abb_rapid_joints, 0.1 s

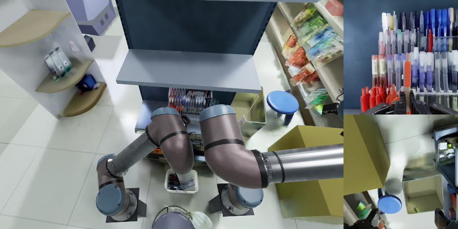R joints 0 -115 102 -89 -65 -63, 243 -661 432, 43 -21 -88, 42 91 -1, 87. L joints 17 -40 124 -255 -21 174, 501 -41 136, 100 -7 -7, -7 -100 -4, 8. Camera -102 23 998, 57 -1 -82, -4 -100 -2
T_ROB_R: MoveAbsJ [-0.5,-115.1,101.8,-89.4,-64.9,-62.8], vmax, fine, tool0;
T_ROB_R: g_MoveTo 87.3;
T_ROB_L: MoveAbsJ [16.6,-40.2,124.2,-254.6,-20.9,174.2], vmax, fine, tool0;
T_ROB_L: g_MoveTo 8.4;

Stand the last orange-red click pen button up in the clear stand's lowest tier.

T_ROB_R: g_MoveTo 87.5;
T_ROB_L: MoveAbsJ [16.7,-39.0,123.8,-255.5,-21.1,174.2], vmax, fine, tool0;
T_ROB_L: g_MoveTo 0.0;
